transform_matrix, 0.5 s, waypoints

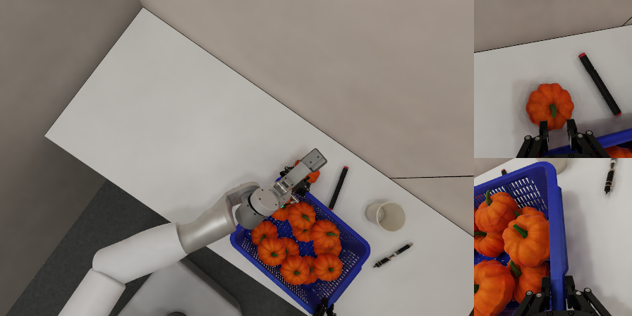R 462 -223 92, 77 22 -60, -2 -93 -37, 17. L 700 58 116, 58 -24 -78, -16 -97 17, 23. Camera 566 191 1012, 6 5 -100, 63 -78 0
right matrix: 0.637 -0.019 0.771 0.462 -0.298 -0.928 0.223 -0.223 0.711 -0.371 -0.597 0.092; gripper: 0.017
left matrix: 0.801 -0.162 0.576 0.700 -0.028 -0.972 -0.235 0.058 0.598 0.172 -0.783 0.116; gripper: 0.023

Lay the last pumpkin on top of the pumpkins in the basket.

right matrix: 0.637 -0.020 0.771 0.462 -0.298 -0.928 0.222 -0.223 0.711 -0.371 -0.597 0.092; gripper: 0.000
left matrix: 0.780 -0.184 0.598 0.722 -0.009 -0.959 -0.283 0.048 0.626 0.215 -0.749 0.065; gripper: 0.024
